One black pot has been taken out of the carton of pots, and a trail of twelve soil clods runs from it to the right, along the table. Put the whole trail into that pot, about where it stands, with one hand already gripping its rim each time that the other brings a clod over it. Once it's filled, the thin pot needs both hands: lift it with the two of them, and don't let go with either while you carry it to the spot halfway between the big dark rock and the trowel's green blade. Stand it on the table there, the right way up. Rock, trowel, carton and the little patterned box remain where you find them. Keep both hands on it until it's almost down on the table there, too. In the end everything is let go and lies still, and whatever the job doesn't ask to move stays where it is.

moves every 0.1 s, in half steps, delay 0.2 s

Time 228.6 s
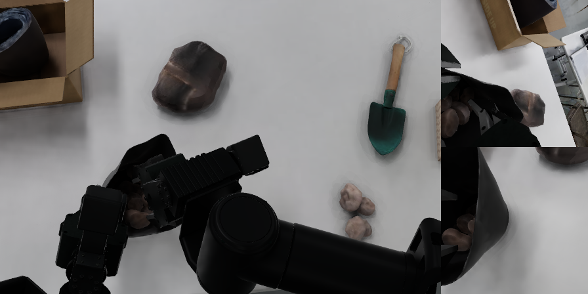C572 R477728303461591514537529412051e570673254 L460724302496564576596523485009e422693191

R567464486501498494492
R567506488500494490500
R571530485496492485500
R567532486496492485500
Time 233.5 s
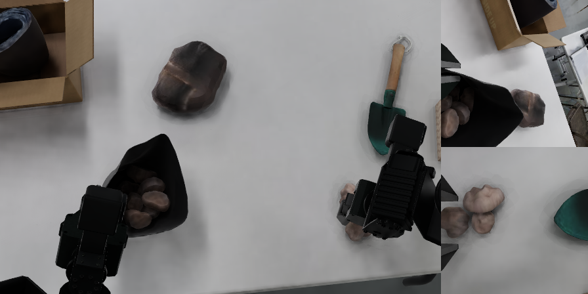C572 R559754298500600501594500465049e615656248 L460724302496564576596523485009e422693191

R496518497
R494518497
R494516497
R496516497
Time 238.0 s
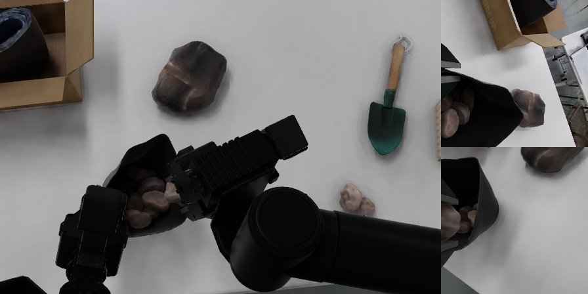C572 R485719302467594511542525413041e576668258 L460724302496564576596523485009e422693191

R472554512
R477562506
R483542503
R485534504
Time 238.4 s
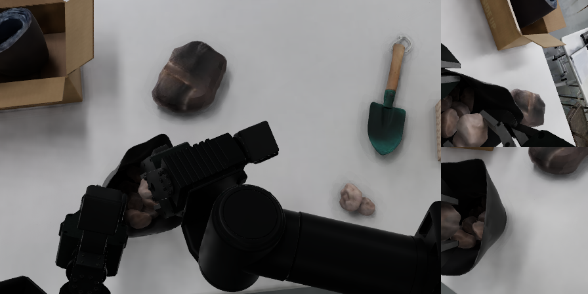C572 R478728304466593512540526412041e568670256 L460724302496564576596523485009e422693191

R485532506
R488530502
R489524502
R491520503
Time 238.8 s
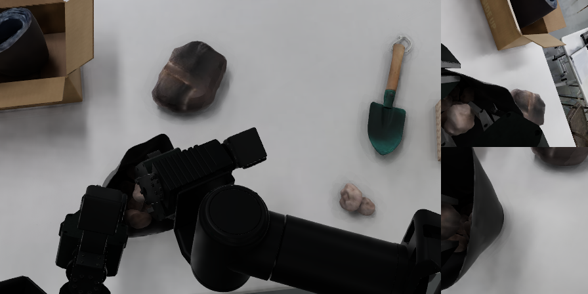C572 R476734305466593512540526412041e564672255 L460724302496564576596523485009e422693191

R491516503
R491512503
R491510503
R493512503
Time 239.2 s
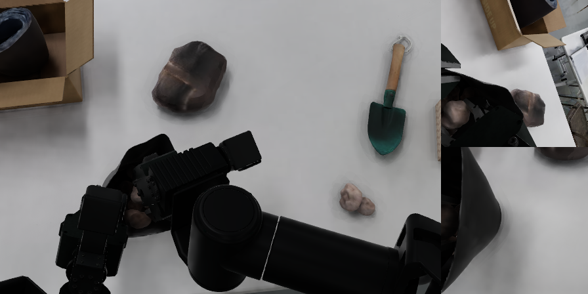C572 R474739306466593512540526412041e561673254 L460724302496564576596523485009e422693191

R493512503
R496508501
R496500499500500500514
R498498500500500500512
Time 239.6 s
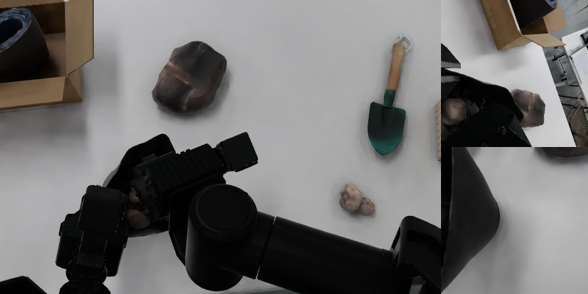C572 R473741306466593512540526412041e560673253 L460724302496564576596523485009e422693191

R498498502500500500510
hold
hold
hold
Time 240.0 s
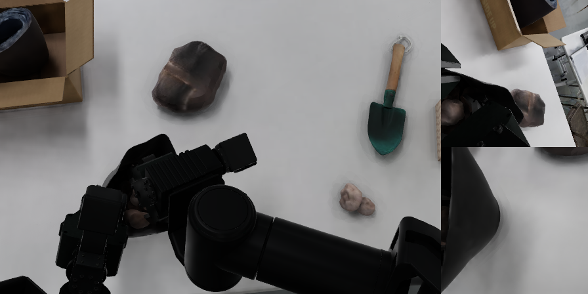C572 R473741306466593512540526412052e560673253 L460724302496564576596523485009e422693191

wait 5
R509474497
R517450493
R529422495
R536406492
R547408495502502500486
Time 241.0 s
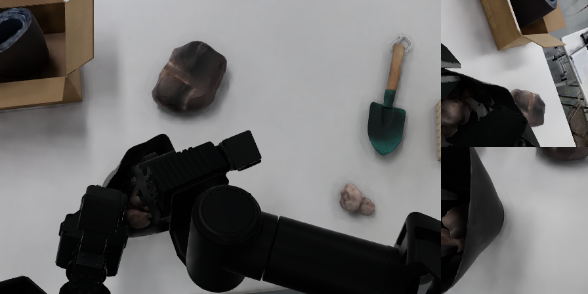C572 R476732304467594511540524412052e565671255 L460724302496564576596523485009e422693191

R559418495502502498487
R567468501499508496491
R568510505497510493500
R569530501495512491500
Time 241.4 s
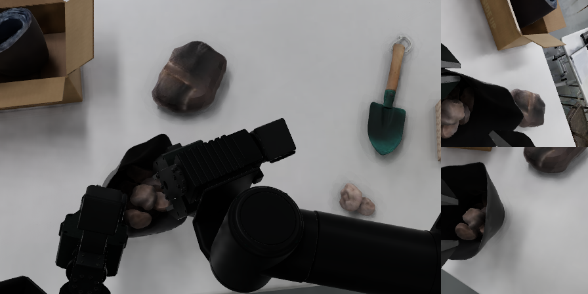C572 R487717303468594512538524411039e575668258 L460724302496564576596523485009e422693191

R569532501495512491500
R567532501493510491500
R571532501493510491500
R569530499495510491500
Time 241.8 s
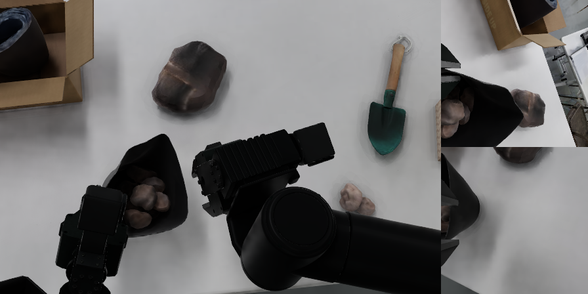C572 R501723304475596511532519407039e583668256 L460724302496564576596523485009e422693191

R571530499495510491500
R569528499495510493500
R571528499495512493500
R571528499493512491500
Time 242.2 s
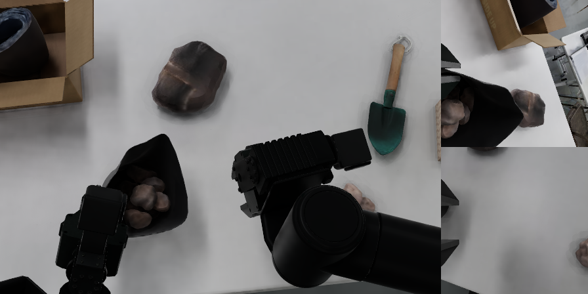C572 R515728305481598509526514405039e590668254 L460724302496564576596523485009e422693191

R569528501493510491500
R571528501495510491500
R575530500495512491500
R573530499493512493500
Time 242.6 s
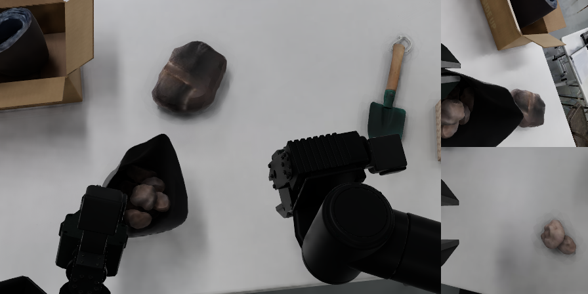C572 R528733305487599507520510402039e597668252 L460724302496564576596523485009e422693191

R571530501493512493500
R572528503495510491500
R565526500495510491500
R543518499497508495500
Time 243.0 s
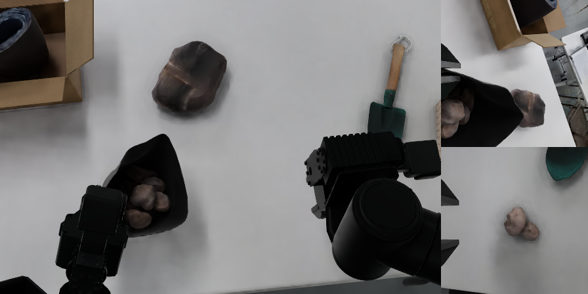C572 R542739306493600504513505401039e602668249 L460724302496564576596523485009e422693191

R535516497497506495500
R536514500497506495500
R536514500497504495500
R531512499499504496500
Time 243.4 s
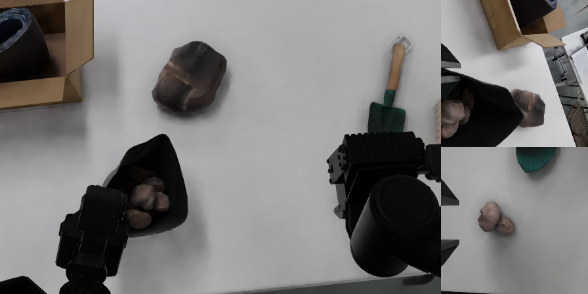C572 R550741306497600502508502400039e605668248 L460724302496564576596523485009e422693191

R525510498
R521510497498504498500
R518510499
R518508499
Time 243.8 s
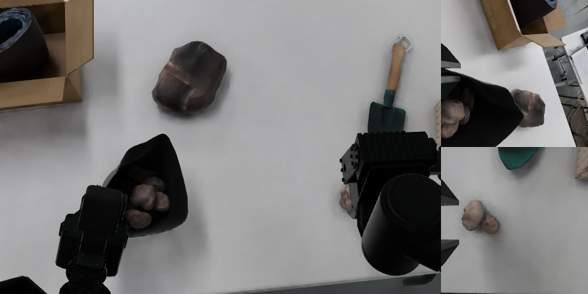C572 R554743306498600502506502400039e606667247 L460724302496564576596523485009e422693191

R518508499498502498500
R518508499
R511506498
R507504497
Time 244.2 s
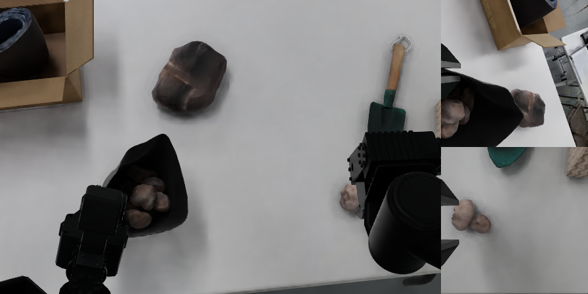C572 R557744306499600501505501400039e607667247 L460724302496564576596523485009e422693191

R504502499
R504502499
hold
hold
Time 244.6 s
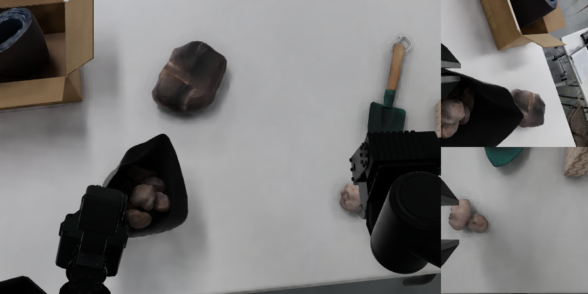C572 R558744306500600500505500400039e607668246 L460724302496564576596523485009e422693191

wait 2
R510510500500510500500
R518520499500520500500
R520532499498524500500
R514538500498520500500
R510532500500516500500
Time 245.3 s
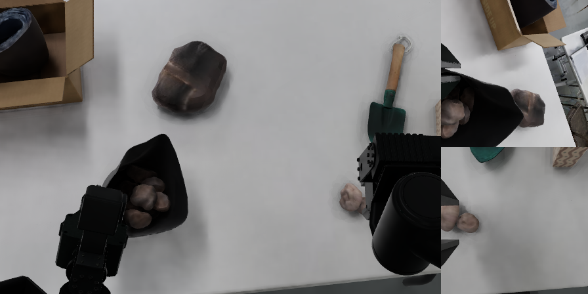C572 R562748306500600500493500400039e607669245 L460724302496564576596523485009e422693191

R502526498500508500500e486526486
R498524500e486524488
R495524495
R496518499
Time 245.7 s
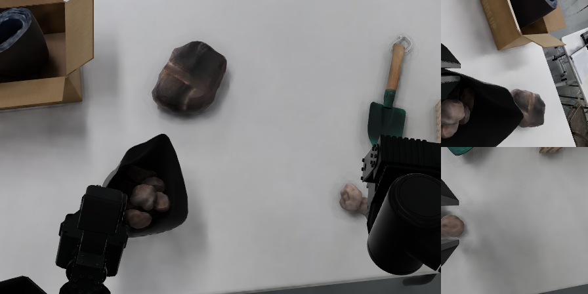C572 R564754307501600501487501401039e604673244 L460724302496564576596523485009e422693191

R496514501
R496514499
R496512499
R496514501
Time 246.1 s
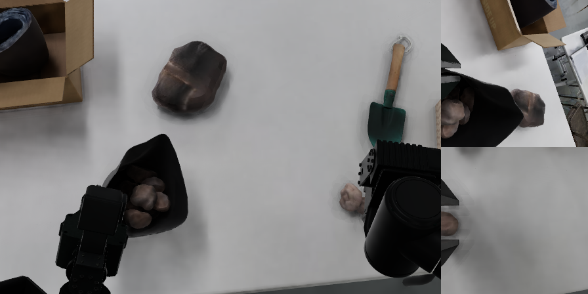C572 R564758306501600500487500401039e603675243 L460724302496564576596523485009e422693191

R496508501
R496502499500500502461
R496498501500500502461
R496498501500500500471
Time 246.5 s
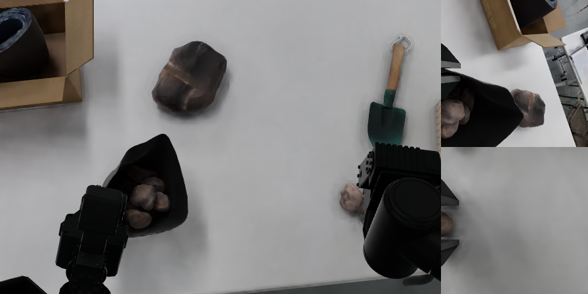C572 R564760306500600500487500401029e602676242 L460724302496564576596523485009e422693191

R498498502500500500471
R498498502500500500471
hold
Re497506495
Re497508493
R498502498
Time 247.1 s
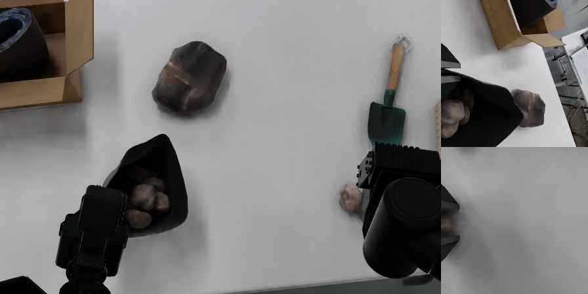C572 R564760306500600500487500401029e602676242 L460724302496564576596523485009e422693191

hold
hold
hold
R500476500
R498452500
